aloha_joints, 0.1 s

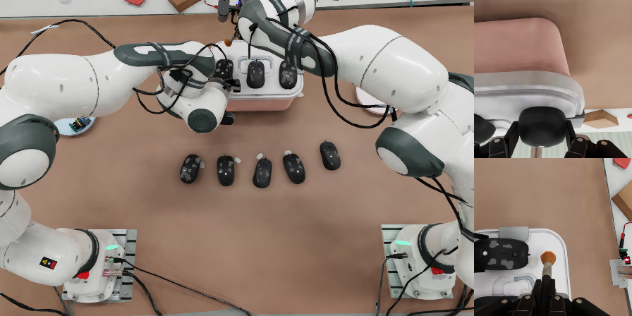R joints 50 45 -15 -59 15 125 -52, 645 39 290, 26 27 -93, 96 -11 24, 14. L joints -21 22 -22 -119 101 147 59, 548 98 178, 76 -9 -64, 12 99 -1, 58. Camera -37 31 1053, 32 2 -95, -1 -100 -3
[-0.358, 0.379, -0.387, -2.080, 1.761, 2.572, 1.023, 0.66, 0.876, 0.787, -0.270, -1.031, 0.269, 2.182, -0.903, 0.15]

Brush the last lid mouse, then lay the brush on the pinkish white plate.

[-0.358, 0.379, -0.387, -2.080, 1.761, 2.572, 1.023, 0.21, 0.871, 0.791, -0.261, -1.023, 0.273, 2.179, -0.905, 0.00]
